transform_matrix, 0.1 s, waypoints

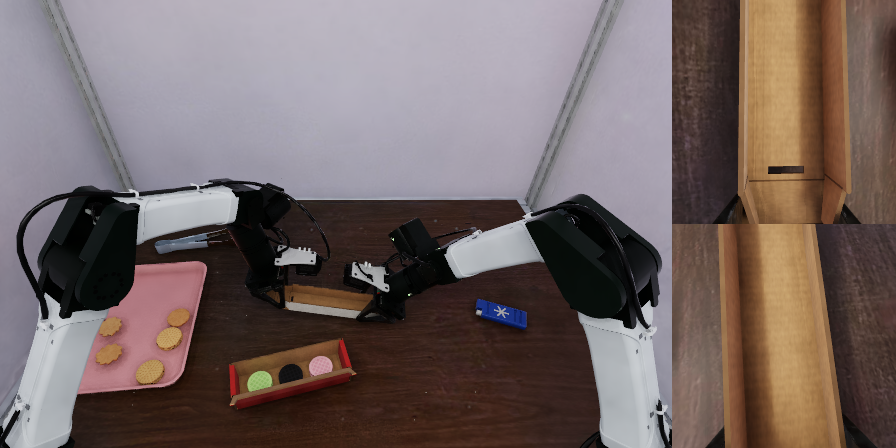R 344 -59 16, 7 69 -72, 100 -9 2, 53. L 350 110 50, -12 -31 -94, -99 1 12, 52. Camera -161 -2 665, 77 0 -64, 0 -100 0
right matrix: 0.050 0.996 0.073 0.344 0.714 -0.087 0.695 -0.059 0.698 0.018 -0.716 0.016; gripper: 0.053
left matrix: 0.031 -0.992 -0.119 0.350 -0.949 0.008 -0.314 0.110 0.313 0.123 -0.942 0.050; gripper: 0.052

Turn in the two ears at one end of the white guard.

right matrix: 0.076 0.994 0.081 0.345 0.731 -0.111 0.674 -0.067 0.678 0.008 -0.735 0.014; gripper: 0.049
left matrix: 0.336 -0.937 -0.095 0.368 -0.872 -0.271 -0.409 0.138 0.357 0.220 -0.908 0.064; gripper: 0.019
